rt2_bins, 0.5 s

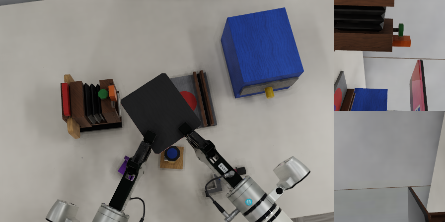R 325 -35 165, 83 56 0, 0 0 -100, 7. L 314 36 164, 83 -55 1, 0 1 100, 29. Camera 168 24 921, 26 -4 -97, -14 -99 0

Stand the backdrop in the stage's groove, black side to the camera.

0 128 128 128 128 128 128 255 130 127 128 128 128 128 255
